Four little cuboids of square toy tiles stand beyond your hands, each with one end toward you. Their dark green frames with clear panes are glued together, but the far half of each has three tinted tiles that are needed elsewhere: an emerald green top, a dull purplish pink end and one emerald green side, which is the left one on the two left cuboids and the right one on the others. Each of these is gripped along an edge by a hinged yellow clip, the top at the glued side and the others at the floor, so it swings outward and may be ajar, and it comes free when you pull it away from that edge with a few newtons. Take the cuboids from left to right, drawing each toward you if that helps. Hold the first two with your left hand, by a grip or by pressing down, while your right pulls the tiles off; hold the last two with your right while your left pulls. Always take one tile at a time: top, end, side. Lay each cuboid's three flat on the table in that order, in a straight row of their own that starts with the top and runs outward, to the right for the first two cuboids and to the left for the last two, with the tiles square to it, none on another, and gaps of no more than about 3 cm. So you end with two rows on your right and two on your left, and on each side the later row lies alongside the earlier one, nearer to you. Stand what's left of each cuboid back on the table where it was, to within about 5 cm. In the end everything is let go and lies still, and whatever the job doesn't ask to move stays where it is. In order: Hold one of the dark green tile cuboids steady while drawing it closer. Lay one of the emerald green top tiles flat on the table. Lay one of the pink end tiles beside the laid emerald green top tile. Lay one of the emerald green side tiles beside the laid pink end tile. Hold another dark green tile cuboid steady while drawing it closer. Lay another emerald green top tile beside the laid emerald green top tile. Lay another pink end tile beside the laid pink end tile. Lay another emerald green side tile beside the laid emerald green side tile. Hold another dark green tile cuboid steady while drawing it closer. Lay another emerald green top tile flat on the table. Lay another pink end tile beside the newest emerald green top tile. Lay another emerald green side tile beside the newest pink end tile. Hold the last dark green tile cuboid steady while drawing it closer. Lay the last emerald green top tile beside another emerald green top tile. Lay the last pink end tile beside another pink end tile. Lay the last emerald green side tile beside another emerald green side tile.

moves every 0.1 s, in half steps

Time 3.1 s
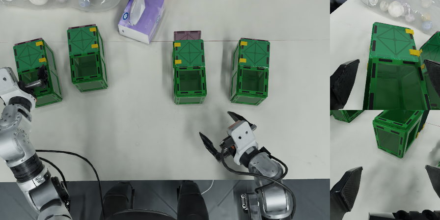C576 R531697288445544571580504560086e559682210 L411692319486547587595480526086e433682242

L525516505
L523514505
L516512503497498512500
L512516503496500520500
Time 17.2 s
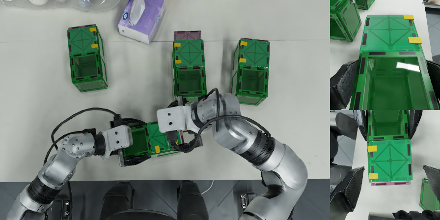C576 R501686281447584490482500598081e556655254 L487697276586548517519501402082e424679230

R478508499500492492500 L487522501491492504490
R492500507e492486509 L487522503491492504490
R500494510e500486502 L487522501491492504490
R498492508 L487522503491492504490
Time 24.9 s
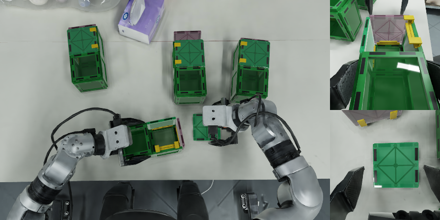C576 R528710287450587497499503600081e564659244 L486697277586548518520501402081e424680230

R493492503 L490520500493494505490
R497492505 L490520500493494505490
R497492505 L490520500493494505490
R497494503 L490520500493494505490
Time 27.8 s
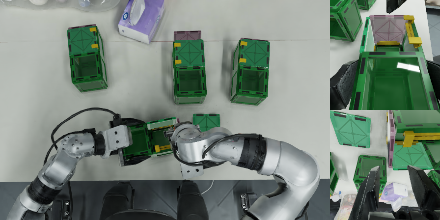C576 R507690282491593536403500477037e556643255 L486697277586548518520501402081e424680230

R502506500 L490520500493494505490
R502506502 L490520500493494505490
R503506503 L490520500493494505490
R502504502 L490520500491494504490
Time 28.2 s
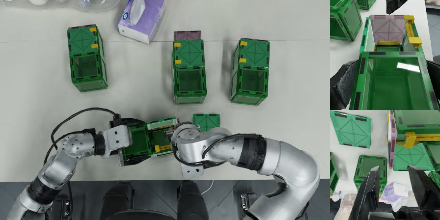C576 R507691282492593537403501477037e556644255 L486697277586548518520501402081e424680230

L490520500493494505490
L490520500493494505490
L490520500493494505490
L490520500493494505490
R500524500498500502500 L490520500493494505490
R502546500 L490520500493494505490
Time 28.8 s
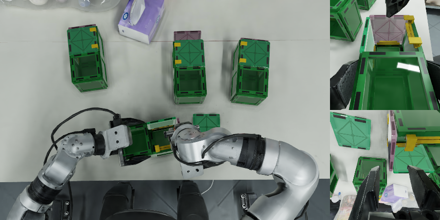C576 R507693282492593536403500477037e556645255 L486697277586548518520501402081e424680230

R502550502498502502500 L490520500493494505490
R501542504 L490520500493494505490
R501522504 L490520500493494505490
R501510504 L490520500493494505490
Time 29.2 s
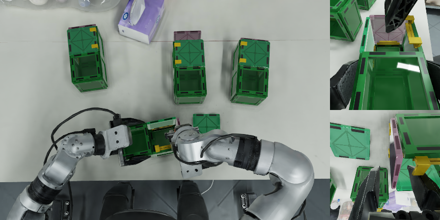C576 R507700282492593535402500478037e556649255 L486697277586548518520501402081e424680230

R500500502500500500464 L490520500491494504490
R500500500500500500464 L490520500493494505490
R500500498500500500478 L490520500491494504490
L490520500493494505490
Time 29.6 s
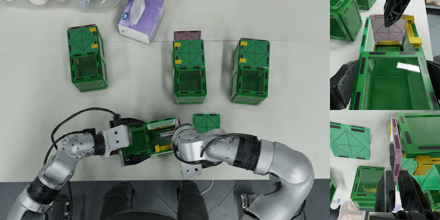C576 R507700283492593535402500478006e556649255 L486697277586548518520501402081e424680230

R498500498500500500495 L490520500493494505490
R498500498500500500495 L490520500493494505490
R500486500 L490520500493494505490
R500472500 L490520500493494505490
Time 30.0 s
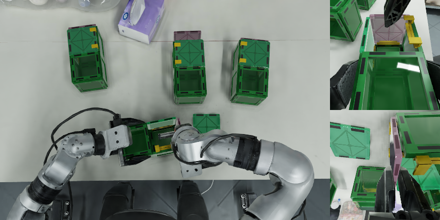C576 R507699282492593535402500479006e556648255 L486697277586548518520501402081e424680230

R500458500 L490520500491494504490
R498450502 L490520500491494504490
R498448502 L490520500491494504490
R498448500 L490520500493494505490
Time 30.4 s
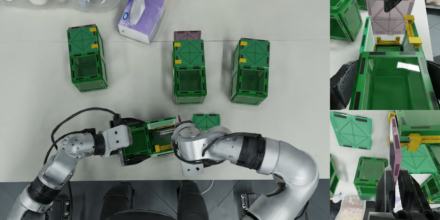C576 R507691283492593536403501478006e556644255 L487697277586547518520501402081e424680230

R500464500 L490520500493494505490
R500482500e500482498 L490520500491494504490
R500494500 L490520500491494504490
L490520500491494504490
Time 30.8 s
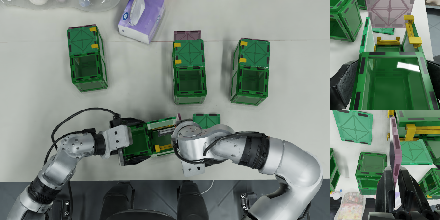C576 R507688283492593536403501477006e556641255 L487697277586547518520501402081e424680230

L490520500493494505490
L490520500493494505490
L490520500493494505490
L490520500491494504490
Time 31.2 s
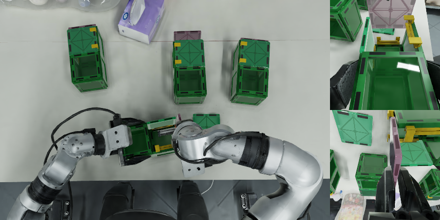C576 R507688282492593536402500478006e557641254 L487697277586547518520501402081e424680230

R517502506498502510495 L490520500491494504490
R535504510498506520495 L490520500491494504490
R556508514498508528495 L490520500493494505490
R560506517499506535495 L490520500493494505490
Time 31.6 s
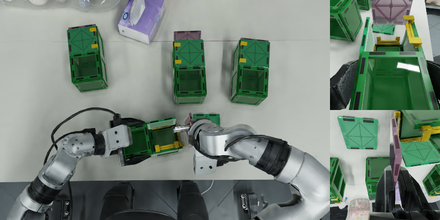C576 R515689284482592533402486484006e563641247 L487697277586547518520501402081e424680230

R562508517499506535495 L490520500493494505490
R556506514499506535495 L490520500491494504490
R555508512499506533495 L490520500491494504490
R557510512499506533495 L490520500491494504490
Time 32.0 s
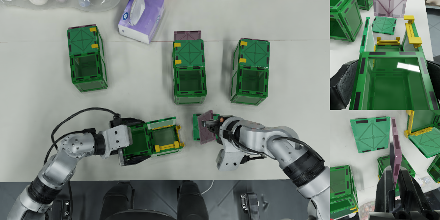C576 R526691286464587533407465491006e569640237 L487697277586547518520501402081e424680230

R555516510500506531495 L490520500493494505490
R555518510500508529495 L490520500493494505490
R556522508498508528495 L490520500493494505490
R556522508498508528495 L490520500491494504490
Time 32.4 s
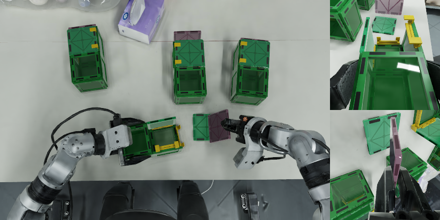C576 R535694287450579535415448496006e571642233 L487697277586547518520501402081e424680230

R562528507497508524495 L488520499493494505490
R565534504498506520495 L488520499493494505490
R567540502498504510495 L490520500493494505490
R567540500 L490520500491494504490
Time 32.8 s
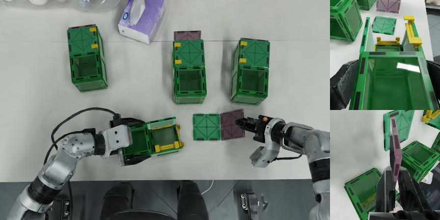C576 R545699289442573537422438498006e571645234 L487697277586547518520501402081e424680230

R550532496 L490520500491494504490
R538524494 L490520500491494504490
R522520492 L490520500493494505490
R513520495 L490520500493494505490
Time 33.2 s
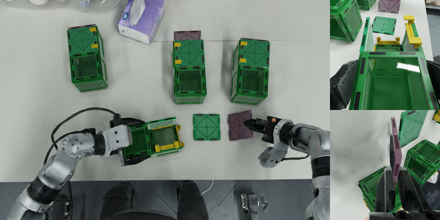C576 R550702289442573536421438498006e570647236 L487697277586547518520501402081e424680230

R507516495 L490520500493494505490
R505510495 L490520500493494505490
R509510496497502497540 L488520499493494505490
R511512494497500497540 L490520500493494505490
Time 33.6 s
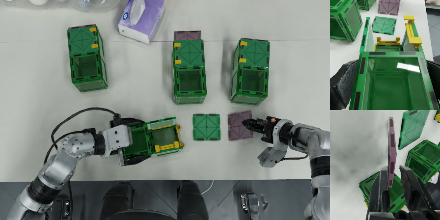C576 R550703289442573537422438498015e570647236 L487697277586547518520501402081e424680230

R513514495497500497540 L490520500493494505490
R513512495498500498533 L488520499490494506490
R513512495498502500520 L490520500491494504490
R513512495498502500508 L490520500493494505490
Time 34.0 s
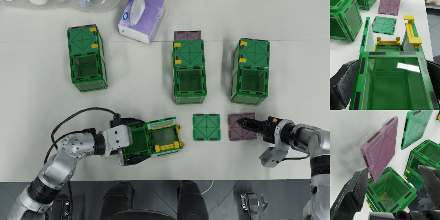C576 R551704289442572537422438498067e570648236 L487697277586547518520501402081e424680230

R516514493 L490520500493494505490
R514514493 L490520500493494505490
R519498490 L490520500493494505490
R524482485 L490520500493494505490
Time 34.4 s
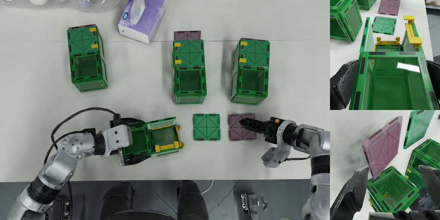C576 R553705289441572537422438498068e570648237 L487697277586547518520501402081e424680230

R522464484 L488520499493494505490
R518458483 L488520499493494505490
R509474486 L490520500493494505490
R504492489 L490520500490492506490
